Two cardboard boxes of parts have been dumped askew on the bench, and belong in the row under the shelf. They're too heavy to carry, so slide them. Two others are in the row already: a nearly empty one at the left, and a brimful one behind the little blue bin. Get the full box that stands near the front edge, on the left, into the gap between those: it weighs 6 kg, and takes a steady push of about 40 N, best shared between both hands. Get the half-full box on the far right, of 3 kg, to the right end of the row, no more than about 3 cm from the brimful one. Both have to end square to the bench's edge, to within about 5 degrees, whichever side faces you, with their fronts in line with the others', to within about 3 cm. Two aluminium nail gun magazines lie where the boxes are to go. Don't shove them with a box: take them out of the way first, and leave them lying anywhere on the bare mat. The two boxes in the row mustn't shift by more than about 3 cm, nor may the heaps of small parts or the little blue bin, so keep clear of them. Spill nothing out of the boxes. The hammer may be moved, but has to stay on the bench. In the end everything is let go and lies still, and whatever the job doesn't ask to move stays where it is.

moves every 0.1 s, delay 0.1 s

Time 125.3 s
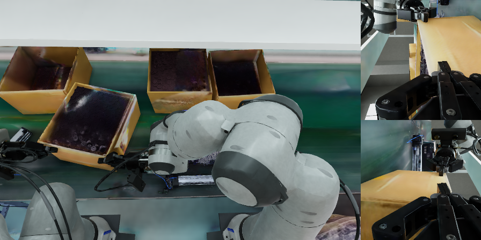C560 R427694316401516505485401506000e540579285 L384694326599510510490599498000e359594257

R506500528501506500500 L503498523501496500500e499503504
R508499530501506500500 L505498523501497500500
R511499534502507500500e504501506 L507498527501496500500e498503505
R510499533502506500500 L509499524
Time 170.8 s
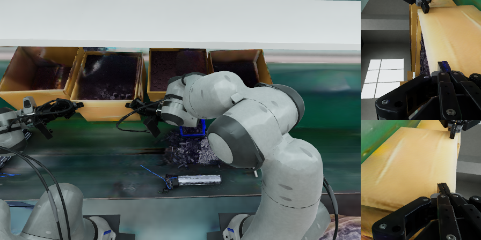C560 R446694383409524534476403503000e544587301 L397693382591510541491599495001e361599276

R504494526502503501500 L496496516500496500500
R505493526502505501500e500505506 L497496515500496500500
R504494525502504501500 L497496516500496500500
R505491537503506502500e499508509 L498496519500496500500
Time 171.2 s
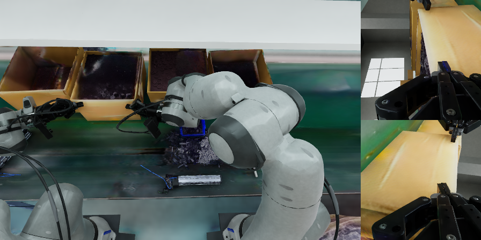C560 R446693384409523535476403502000e544586301 L396693382590510542491600495001e361599276

R502497528502504501500 L500496519501496500500
R503495532502505501500e498509509 L500497517501497500500
R501498528502503500500 L499497518500496500500
R500497531502505501500e497510510 L499497517500497500500e501501505
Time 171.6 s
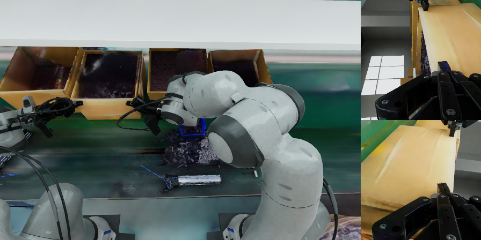C560 R446693386410523536476403502000e544587301 L396693384589510544491600495001e361599276

R500500500500500500500 L500500500500500500500
R500500500500500500500 L500500500500500500500
R500503500
R500505492
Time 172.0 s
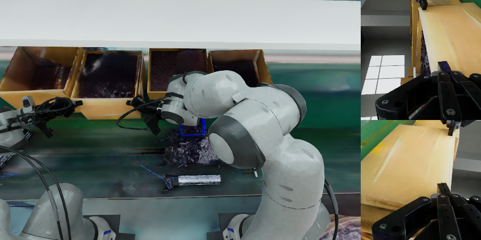C560 R447694383409525534475403503000e545586301 L395693384589510544492600495000e361599276

hold
R500499502
hold
hold
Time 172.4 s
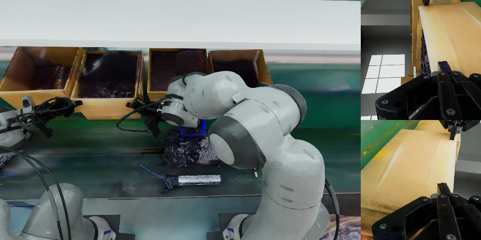C560 R447694383409524534475403503000e544587301 L395693384589509544492600495000e360599276

R498503505501501501500 L504505499
R495507510 L509510499
R496507512501501501500 L509509502
R498504512 L505503506500499501500
R504495510 L501495510
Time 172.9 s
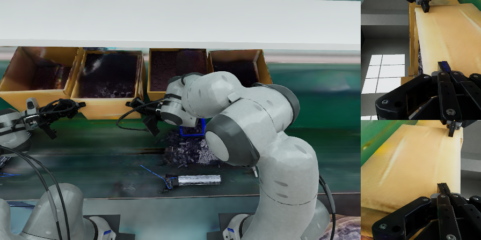C560 R445697385409523535476403503000e543589303 L398695384589509544492600495000e360600277

R504490518e502501502 L500491514
R501491516501501501500 L499489515
R501489518502503501500 L498488517
R503489519502504501500 L498489517
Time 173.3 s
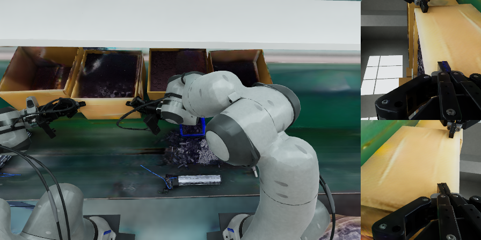C560 R446696386409524534476403502000e543589303 L398695384589511543490599495001e361599277

R501489520502504501500 L498489518501497499500
R505490518502504501500 L500492517501497499500
R505488521503504501500 L499493517501497499500
R503490520502504501500 L498493517501497500500
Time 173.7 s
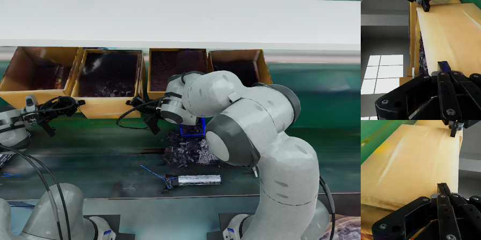C560 R446695388410524536475403502000e543588303 L398693386589510544491599495001e361599277

R504491519502504501500 L497495516501497500500
R505492519502504501500 L497495516500497500500
R506492519502504501500 L495495516500497500500
R508491520502504501500 L494495517501496500500
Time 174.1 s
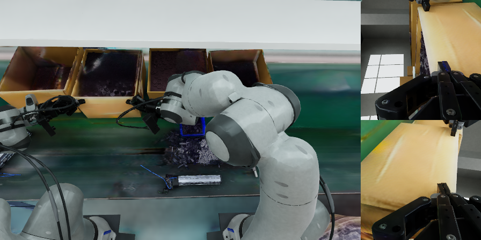C560 R446694388410523537476403502000e543588302 L397693386589510544491599495001e361599277

R508491521502504501500 L494495518501496500500
R508491524502505501500 L493495518501496500500
R507492524502505501500 L494495519501497500500e501503506
R507492525502505501500 L495495521500497500500
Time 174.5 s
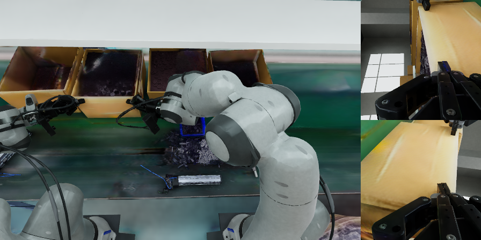C560 R446695388410523537476403502000e543588302 L397693386589510545491600495001e361599278

R508491528503506501500e501503504 L495495524501497500500e501504508
R509489529503506501500e502503504 L497495522
R500500500500500500500 L500500500500500500500
R500500500500500500500 L500500500
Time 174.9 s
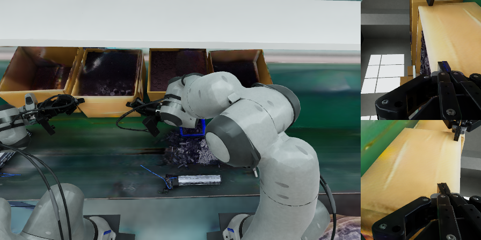C560 R446696386410524537476403503000e543588302 L397693387589510544491600495001e361599278

R500502498 L499500495
R497507489 L498500496
L499500496
R501499502
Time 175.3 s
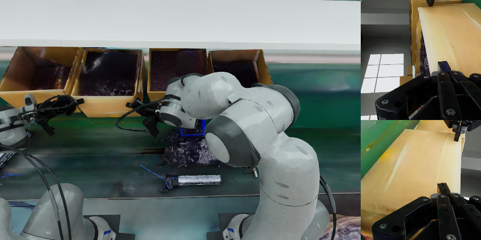C560 R446696386410524537475403503000e543588302 L396693386589510545491599495001e361599278

hold
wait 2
R499500504501501501500 L501504499
R496500509501502501500 L502510499501500500500
R496500513501503501500 L503510501
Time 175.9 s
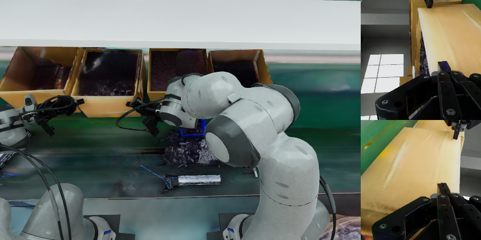C560 R445696387411523538476403503000e543589302 L397694386589510544491599495001e361599278

R497499513 L502506504
R500497512 L500498507
R503494515 L500494509
R504491517501501500500 L501493509500499500500
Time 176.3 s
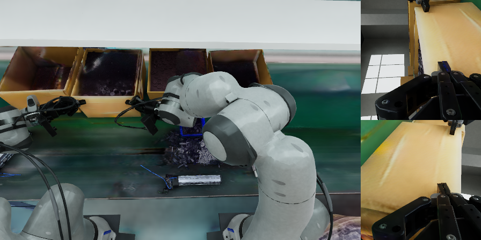C560 R444696389411523538476403503000e542590303 L397695387589510544491599496001e361600279

R506488519502502501500 L502491511
R508486520502504501500 L502490513
R507485521502504501500 L501491514500497500500
R507487522502504501500 L501491516e503499503
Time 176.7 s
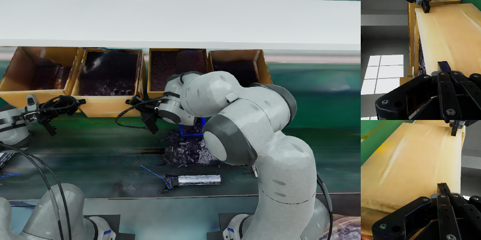C560 R445696389411524538475403503000e542590303 L397694388589510545491599495001e361600279

R507488522502504502500 L502492515
R507487525502504502500 L501493515
R504489524502504501500 L500494515
R503488528503504501500 L499495515
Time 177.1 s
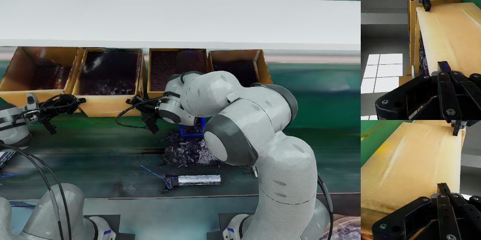C560 R445695391411524539475403503000e543589303 L398693388589511545490599495001e362599279

R502490525502503501500 L498495515
R502484537503505502500e499506506 L497495515
R500500500500500500500 L500500500500500500500
R500500500500500500500 L500500500
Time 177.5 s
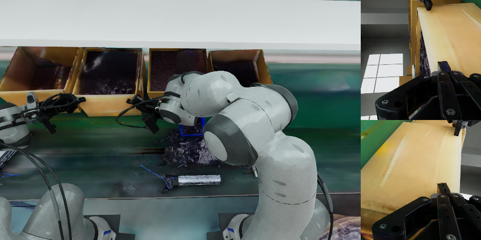C560 R446696389411524539476403503000e543589303 L398693389589511545490599495001e362599279

R501499503
R500503497
hold
hold
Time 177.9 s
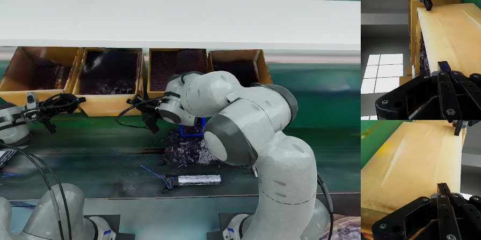C560 R446696390411524539475403503000e543589302 L398693389589511545490599495001e362598278

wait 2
R500497492 L500497492
R500494484 L500494484
R500487476500500500540 L499487476500500500540
R500482475500500500540 L499483475500500500540
R501479477500501500540 L500480477500500500540
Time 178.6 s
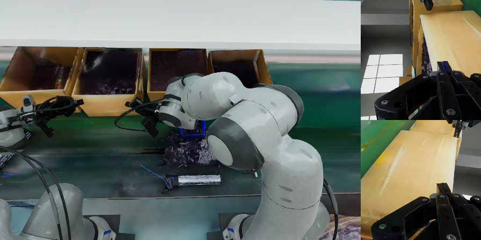C560 R445692382411524538475403503010e544584298 L397688381589511544490599495011e365593274

R502479479500501500540 L501480479501500500540
R501479480500500500540 L501479479501500500540
R501479480500500499540 L501479479500500500540
R501480481500501499540 L501480480500500500540
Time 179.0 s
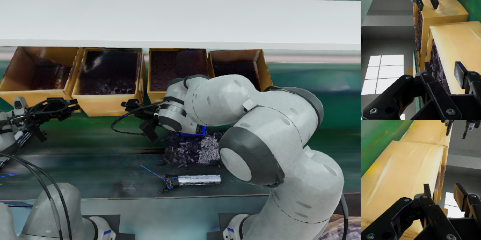C560 R446683374411524538475403502045e548578290 L398680372589511544490599495046e371584269

R500481481500501500540 L501481482500500500540
R501491489500500500533 L500490490500500499534
R502499498500500500525 L500497497500500500525
R501501502500500500516 L501501501500500499517
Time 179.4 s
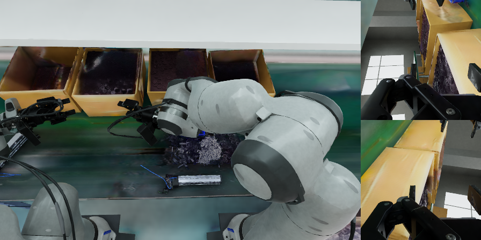C560 R446678369411524539475403503080e550574285 L398675368589511544490599495080e377579266

R500500501500500500507 L501501501500500500508
hold
hold
hold
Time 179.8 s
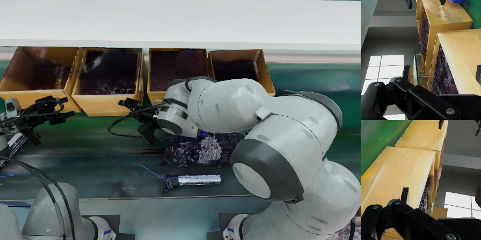C560 R446678369411524539475403503087e550574285 L398675368589511544490599495088e377579266

hold
hold
hold
hold
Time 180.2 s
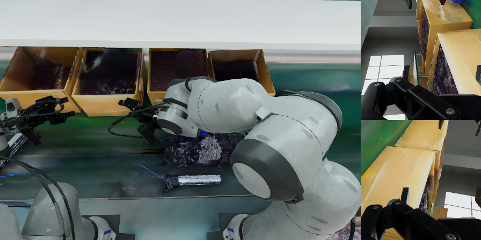C560 R446678369411524539475403503087e550574285 L398675368589511544490599495088e376580266

hold
hold
hold
hold
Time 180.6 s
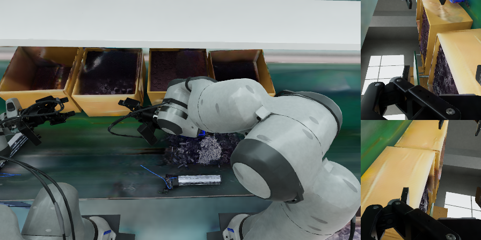C560 R446678369411524539475403503087e550574285 L398675368589511544490599495088e376580266

hold
hold
hold
hold
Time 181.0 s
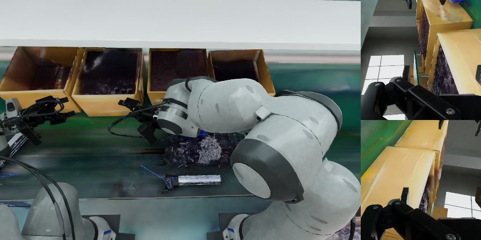C560 R446678369411524539475403503087e550574285 L398675368589511544490599495088e376580266

done
